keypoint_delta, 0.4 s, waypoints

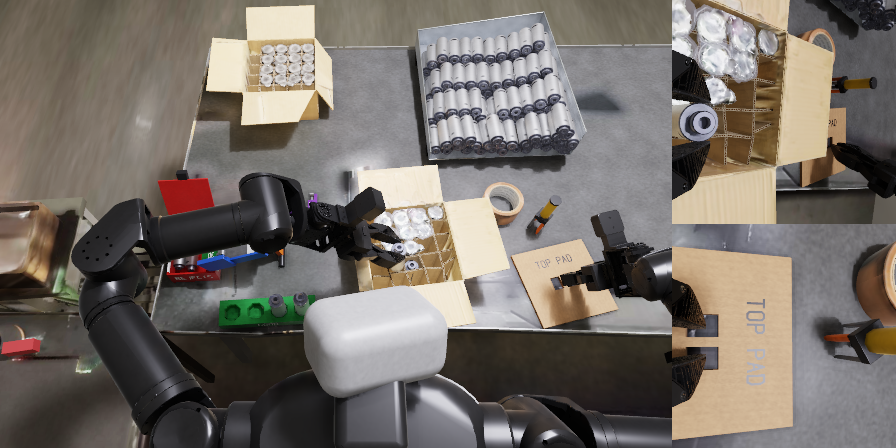R 547 1106 424, -8 94 33, 97 0 25, 22. L 123 964 434, 75 66 9, 17 -6 -98, 32. Camera 1153, -1 89 46, 100 1 0

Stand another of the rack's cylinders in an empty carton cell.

R499500500505500502496500499 L499510496495502536506497473
